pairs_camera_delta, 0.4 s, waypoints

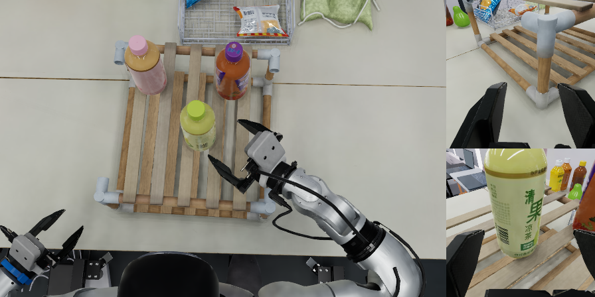R 8 -14 737, -76 -53 37, 63 -74 22, 79. L -295 142 813, 61 -68 42, 77 63 -9, 46. Camera 947, 0 -26 -96

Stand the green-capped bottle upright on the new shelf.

R: position x=+45 y=+22 z=-27 rotation rx=+2.2 ry=-2.7 rz=-0.7 grip=+1 | L: position x=+0 y=+0 z=+0 rotation rx=+0.0 ry=+0.0 rz=+0.1
